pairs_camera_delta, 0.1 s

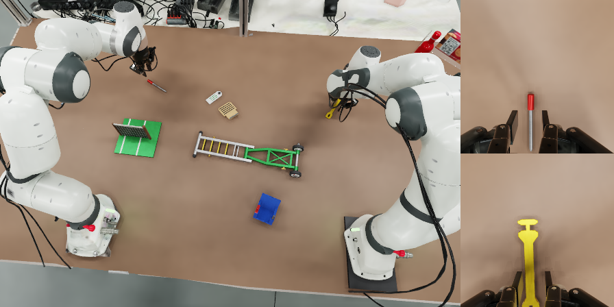R 483 -214 1332, -1 41 91, 80 54 -24, 29. L -378 -372 1327, -4 37 93, 56 -76 33, 33. Camera 1162, 1 -39 -92

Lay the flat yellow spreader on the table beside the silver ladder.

R: position x=+1 y=-5 z=+13 rotation rx=+1.3 ry=+0.5 rz=-0.3 grip=+1 | L: position x=+0 y=+0 z=+0 grip=-1
